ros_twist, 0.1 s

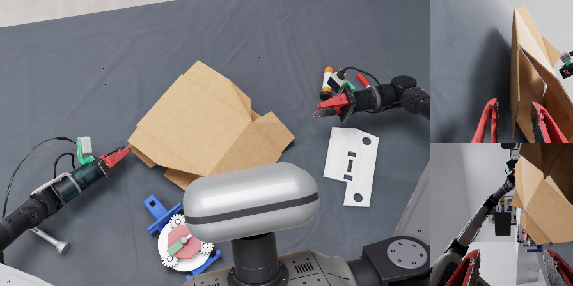R 435 -291 153, -2 100 0, -1 0 -100, 51. L 471 214 70, 47 -87 -17, -45 -40 79, 25. Camera -26 80 1287, 36 -8 -93, -22 -98 0

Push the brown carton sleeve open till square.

right_twist: {linear: {x: 0.000, y: 0.000, z: 0.000}, angular: {x: 0.00, y: 0.00, z: 0.00}}
right_gripper: {position: 0.050}
left_twist: {linear: {x: 0.065, y: -0.105, z: -0.026}, angular: {x: 0.00, y: 0.00, z: 0.00}}
left_gripper: {position: 0.024}
